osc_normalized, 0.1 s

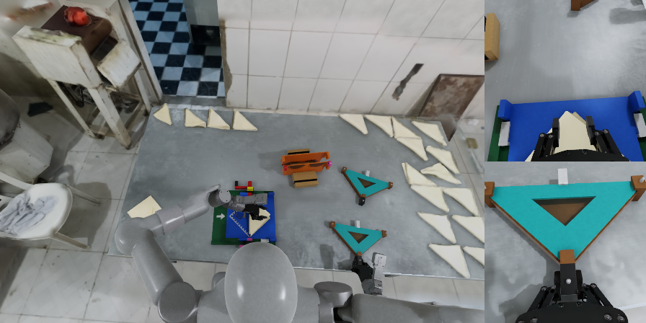R 172 -475 21, 73 -14 -67, -19 -98 -1, 18. L 383 -58 72, -3 -76 -65, -100 3 1, 36. Camera 14 45 1227, 49 -1 -87, -1 -100 0

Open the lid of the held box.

[0.002, 0.000, 0.043, 0.000, 0.000, 0.000, 0.89, -0.010, -0.095, -0.021, -0.048, 0.000, -0.004, -0.03]
